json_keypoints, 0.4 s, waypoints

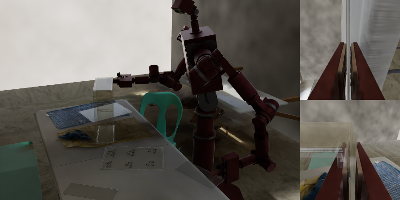R 582 -148 303, 100 10 -1, 10 -100 0, 3. L 17 449 16, 90 42 -14, -11 -10 -99, 2. Base. Head 22 60. Camera 295 1954 951, 1 -94 -34, -100 -2 0
{"right": {"points": [462.2, -159.8, 304.5, 580.5, -136.7, 303.5, 582.7, -159.2, 303.5]}, "left": {"points": [-90.2, 398.1, 33.4, 16.0, 447.6, 5.3, 18.5, 449.8, 27.6]}, "base": [0.0, 0.0, 0.000], "head": [0.391, 1.050]}

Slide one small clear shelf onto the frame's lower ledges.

{"right": {"points": [462.4, -159.7, 304.6, 580.8, -137.9, 303.6, 582.8, -157.8, 303.6]}, "left": {"points": [-38.3, 390.3, 140.1, 68.0, 440.0, 113.1, 70.2, 442.0, 132.9]}, "base": [-0.1, 0.0, 0.000], "head": [0.391, 1.049]}
